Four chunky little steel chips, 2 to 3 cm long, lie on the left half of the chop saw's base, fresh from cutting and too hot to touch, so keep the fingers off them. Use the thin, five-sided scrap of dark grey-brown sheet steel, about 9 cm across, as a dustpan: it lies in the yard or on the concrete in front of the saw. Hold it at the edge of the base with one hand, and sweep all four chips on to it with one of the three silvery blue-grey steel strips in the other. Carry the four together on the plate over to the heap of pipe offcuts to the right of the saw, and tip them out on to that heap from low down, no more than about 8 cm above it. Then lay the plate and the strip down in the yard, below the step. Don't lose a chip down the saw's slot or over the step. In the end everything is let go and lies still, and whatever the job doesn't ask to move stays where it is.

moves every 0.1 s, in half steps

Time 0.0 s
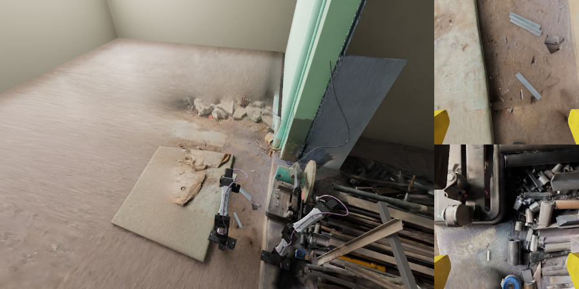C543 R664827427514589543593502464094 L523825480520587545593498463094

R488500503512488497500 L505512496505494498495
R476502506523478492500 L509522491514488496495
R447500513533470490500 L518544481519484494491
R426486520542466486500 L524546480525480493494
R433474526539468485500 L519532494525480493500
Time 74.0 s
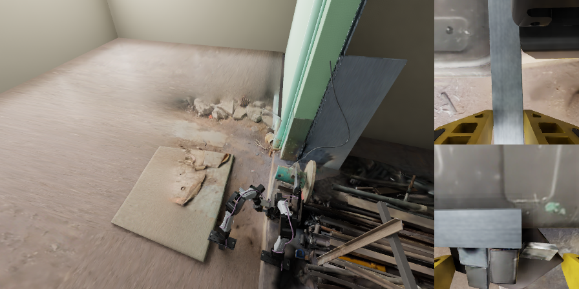C543 R611884447501600500594499466086 L588881464543588480464497407023

L508492507
L508494507505500496490
L508494507505500496490
R497500493 L506494508
R494500487 L506494508
R495496474 L505494506
R494492461 L504496505
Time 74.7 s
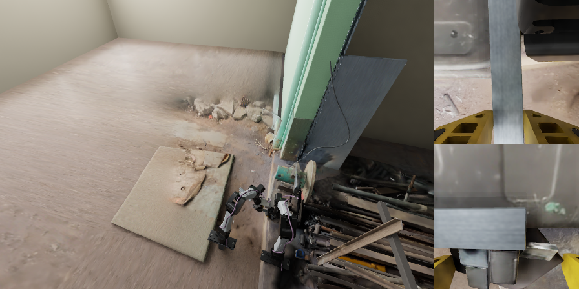C543 R611884447501600501594499466086 L589880465545587481464499407023

R500480436501498502490 L502498504
R507468409496494502490
R505468399490492502490
R517470387486486502490 L492500506500498504490
R523470380482480504490 L479504512498498510490
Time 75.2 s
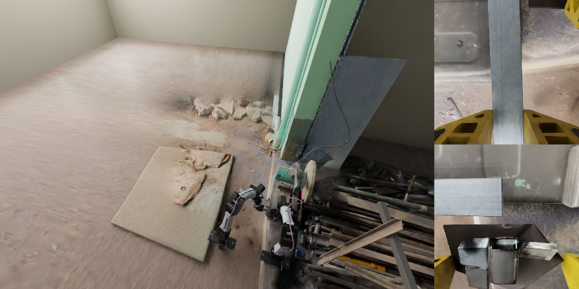C543 R615877441504599514594501467086 L590879464547586481463500407023

R529472369480476505490 L474500512496500511490
R509484388476478506490 L481500511498500510490
R509490393475474509490 L482498515499498507490
R518490398476472511490 L480500514499496507490
R533482393478472510490 L477498517501492506490
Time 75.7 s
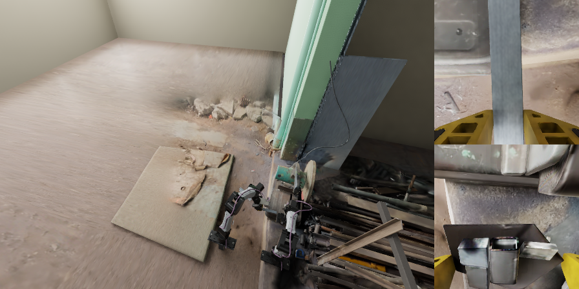C543 R626871430506599515596498473086 L587878465545587480465497407023

R512484409481476511490 L481498515501494506490
R509480428483470512490 L472490521502494504490
R519478439487468515490 L459482525502492504490
R536474440489468514490 L449474532502492504490
R516486447487474515490 L460478523503494503490
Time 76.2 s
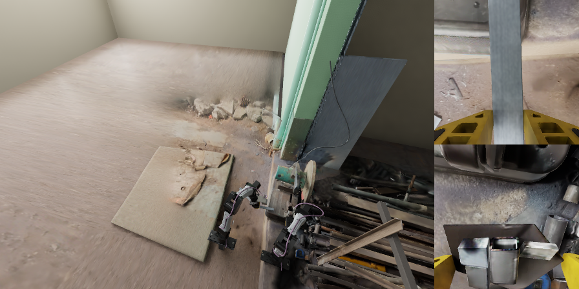C543 R641866423509598516598495481086 L581876470545587483471497404023

R508494459487470519490 L454486521502496504490
R512498468488468521490 L447492524502496504490
R532494473490470522490 L435496527502496504490
R514496472491476519490 L445498520
R507498481494474520490 L450516511500498504490
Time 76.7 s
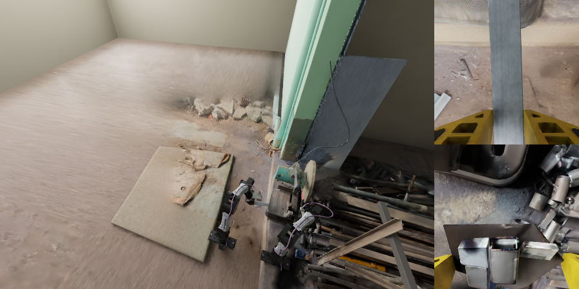C543 R654864422508598516600493493086 L572874477547588488476500403023

R509498491495472522490 L449534508497498503490
R527500501495472524490 L442546513497498503490
R507502492495478522490 L456534515
R501506497495478522490 L467536519502498499490
R500506504495476524490 L472548517500498500490
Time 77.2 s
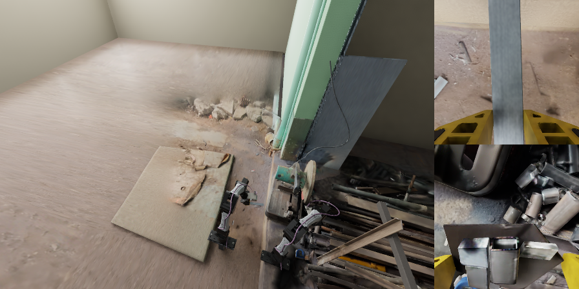C543 R667864426506598519600493504086 L564880479546588489479499402023

R518506516498476525490 L465566516498496501490
R500510504496482526490 L473554512
R494512507496480526490 L475562513496496502490
R491512515496478526490 L478568514498498501490
R509514529498476525490 L472582515496496502490
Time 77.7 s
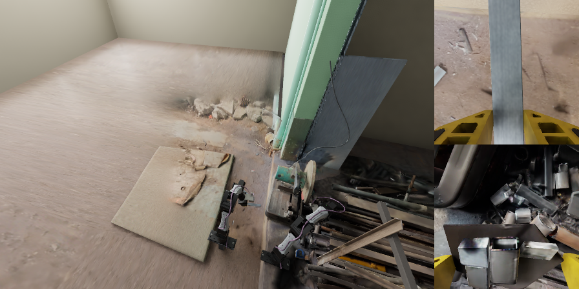C543 R680865434504597522599492515086 L559889482546588492483500402023

R489516514494482527490 L476568511495496502490
R480522518495480528490 L479566512496496502490
R472522526496476530490 L481568515498496501490
R484524542498474529490 L475582513498494501490
R470524527496478530490 L477570508495496502490
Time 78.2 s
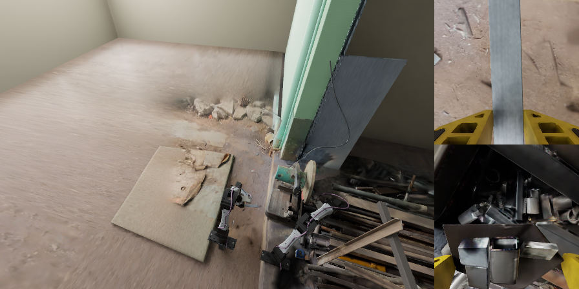C543 R691868444503597526597491524086 L554900485546588494487500401023

R453532532497474532490 L479574507496496502490
R442536537497468532490 L480580514499494503490
R445534543499468531490 L479584512497494503490
R439542536499472531490 L475596509495492504490
R430546525497476537490 L476598511497490503490
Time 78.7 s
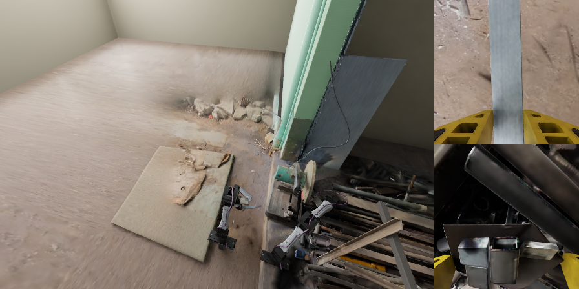C543 R693875455497596529593492537086 L552912488547588496491501400023

R430536510496482535490 L477586508499490503490
R430522514503482536490 L481584506497490503490
R422512517510482537490 L483576506500488504490
R427504513509484535490 L486562504498490505490
R435508501511488534490 L486552498496488506490
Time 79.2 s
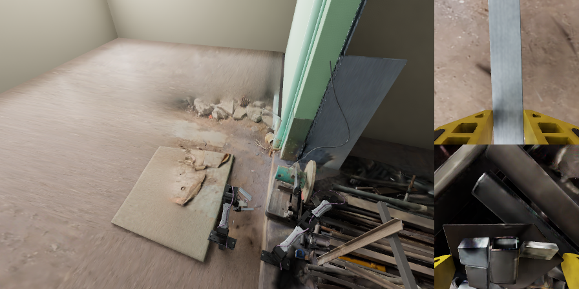C543 R691877460489593536590494543086 L550924490547588500495502400023

R443514486514492535490 L488546497495486504490
R450520477516494535490 L486540493495486504490
R451516469516494535490 L486536489494490505490
R458496471520496530490 L485530487492492506490
R458480480524496529490 L488528488492494506490
